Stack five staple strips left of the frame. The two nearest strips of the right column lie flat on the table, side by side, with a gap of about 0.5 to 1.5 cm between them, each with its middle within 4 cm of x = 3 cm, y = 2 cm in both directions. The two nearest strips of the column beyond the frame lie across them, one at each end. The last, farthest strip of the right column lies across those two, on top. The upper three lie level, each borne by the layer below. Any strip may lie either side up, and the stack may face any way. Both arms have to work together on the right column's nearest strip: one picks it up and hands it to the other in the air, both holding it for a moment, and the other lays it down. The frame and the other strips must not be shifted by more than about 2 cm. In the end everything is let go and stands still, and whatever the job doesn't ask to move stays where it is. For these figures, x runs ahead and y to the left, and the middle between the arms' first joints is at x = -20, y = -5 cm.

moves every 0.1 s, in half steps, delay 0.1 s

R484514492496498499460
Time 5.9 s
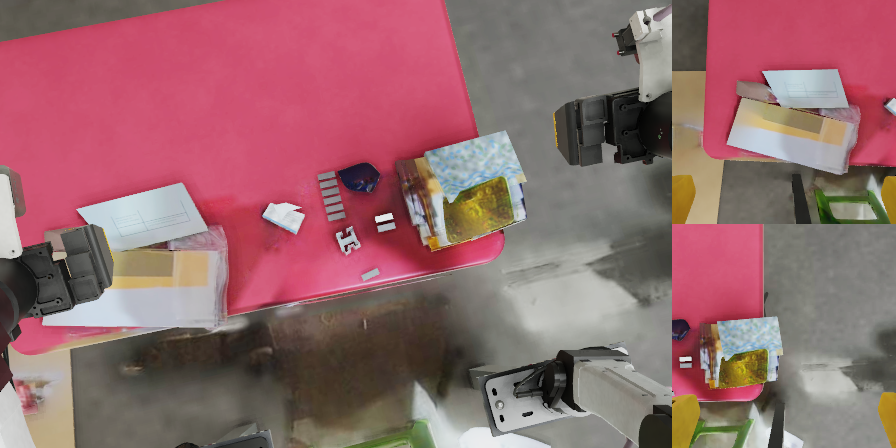C579 R570665310493590543598499518094 L426665277491589545598499521094

R466528482493496497460
R438550467487494495463
R425558455487496495482
R414566447486498492491
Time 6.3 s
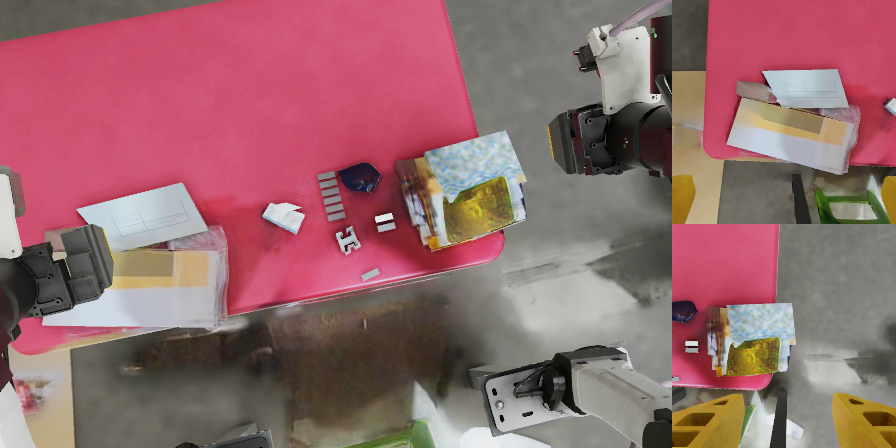C579 R562672306492593536597499525041 L426665277491589545598499521094

R409574443484500492500
R404580443482502491500
R406584444482504491500
R404586445480506490500
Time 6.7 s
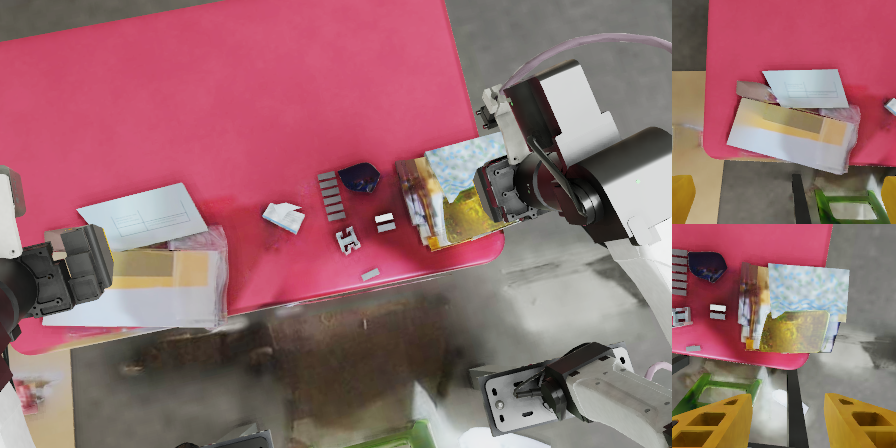C579 R545685296493597523594498535037 L426665277491589545598499521094

R403592447478506489500
R401594446477504489500
R400594443478504489500
R405602445478502489500
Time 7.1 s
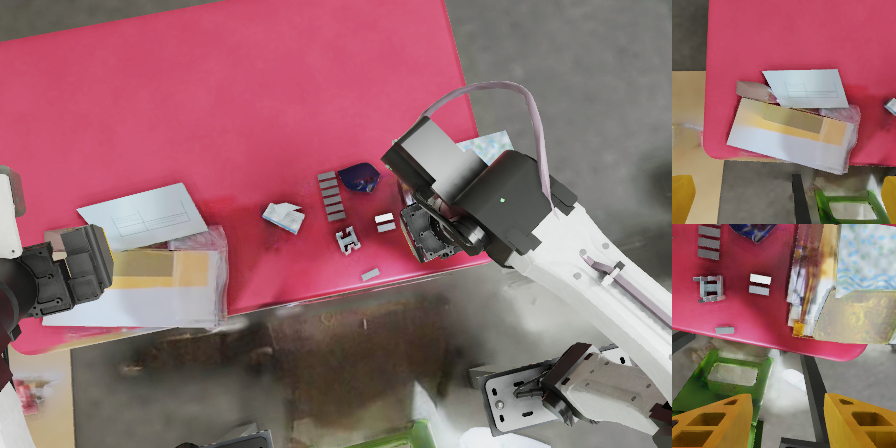C579 R527700286499599511591497540037 L426665277491589545598499521094

R410612445476502490500
R436616455481504495500
R456618463486506497500
R481596473492506499500
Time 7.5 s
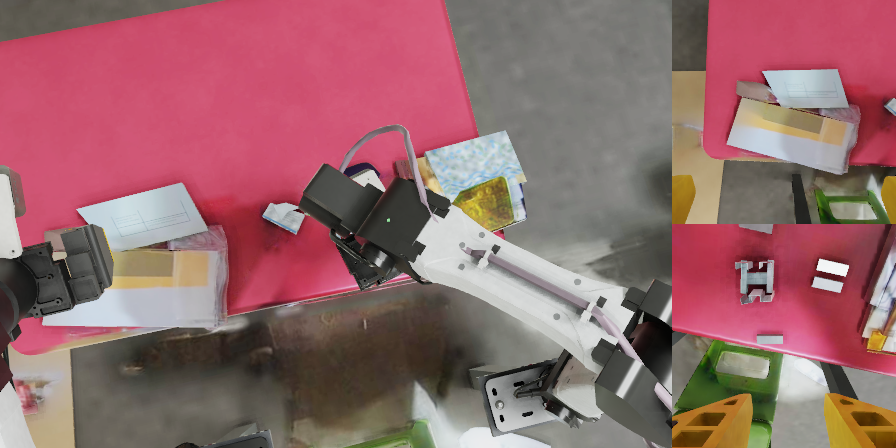C579 R513719280504600501590496543037 L426665277491589544598499521094

R493576480494506498500
R499544487496504499500
R498522488
R495508490
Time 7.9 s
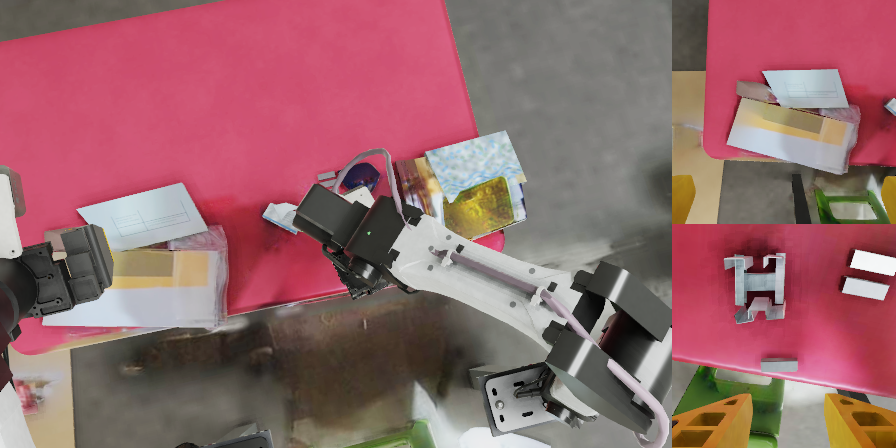C579 R512730278505600500591496541037 L426665277491589544598499521094

R495506491
R495506491
R497506492
R497506492
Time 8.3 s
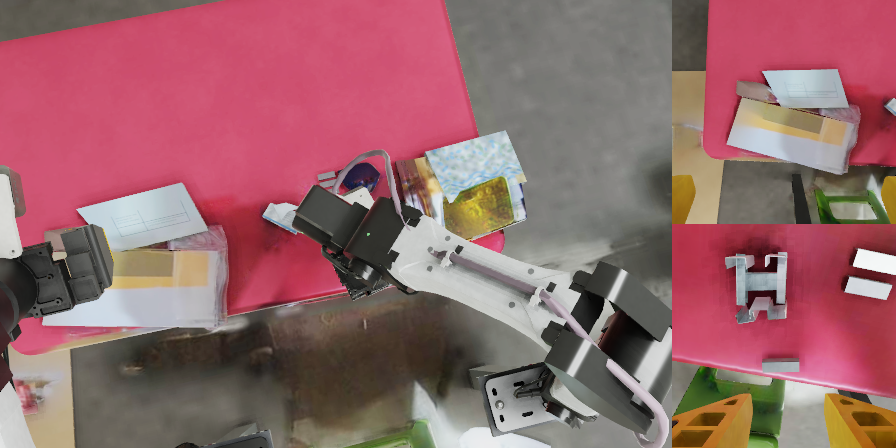C579 R512730278504600500591496541037 L426665277491589544598499521094

R500504496
R499502497
hold
hold
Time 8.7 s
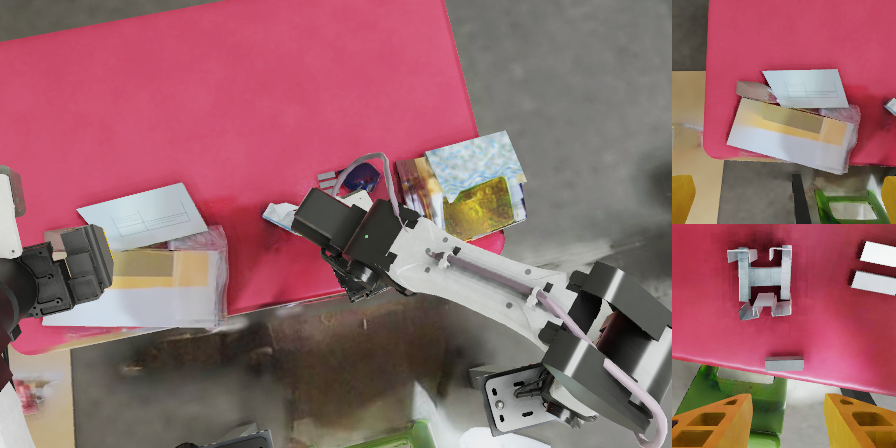C579 R511731277504600499591496541037 L426665277491589544598499521094

R500510500500498500500
R498520499498496499500
R501528498
R501528498
R501522498500494500500
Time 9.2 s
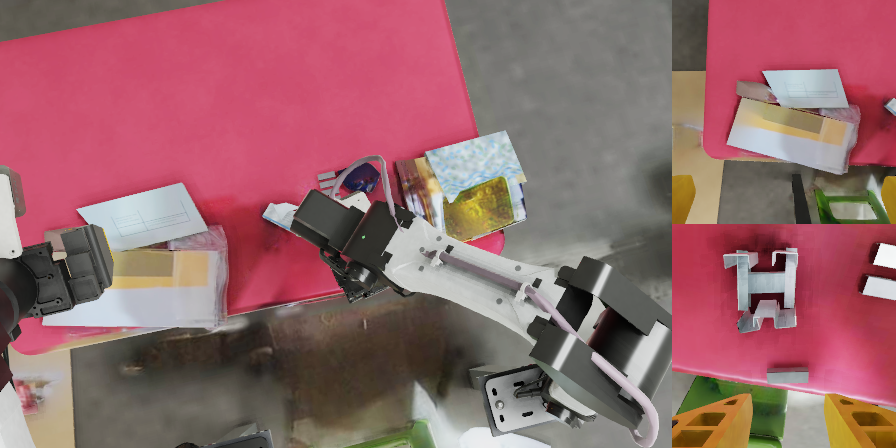C579 R511734277504600498591497541037 L426665277491589544598499521094

R501516498500494500500
R501514498
R502514501
R502512501
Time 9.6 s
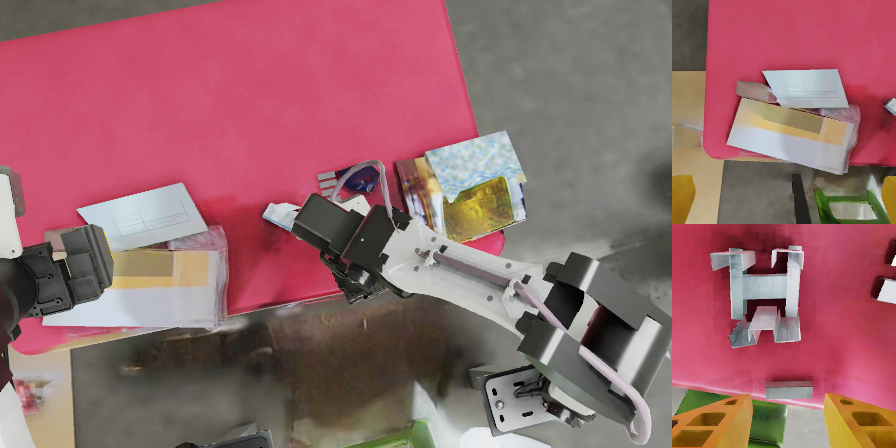C579 R511737277504600498591497541037 L426665277491589544598499521094

R502512501
R500508500
R500504500
hold
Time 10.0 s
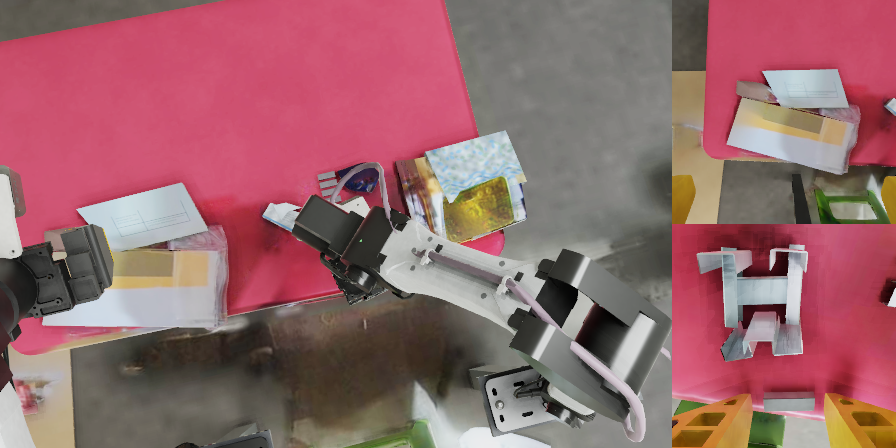C579 R511739277504600498591497541037 L426665277491589544598499521094

hold
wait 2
R499500502500496500482
R499500502500496500482
R501500503501498498491
